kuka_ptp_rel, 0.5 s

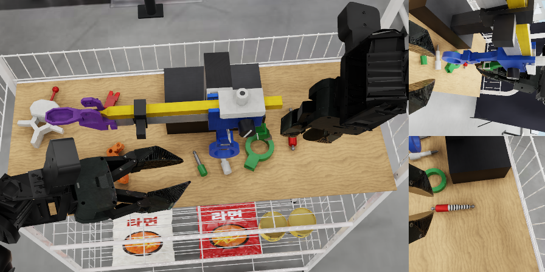R joints -60 -28 62 -55 -131 55 -57, 564 -144 70, 17 21 -96, -15 -96 -23, 23. L joints -32 41 -57 -73 38 -7 -45, 507 56 79, 24 -91 -34, -97 -26 0, 35. Camera 239 38 774, 43 -3 -90, -8 -100 0

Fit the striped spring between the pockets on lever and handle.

R: PTP_REL {A1 -4.46, A2 5.24, A3 4.14, A4 8.92, A5 5.43, A6 4.73, A7 4.10}
R: GRIP(22.3)
L: GRIP(36.2)
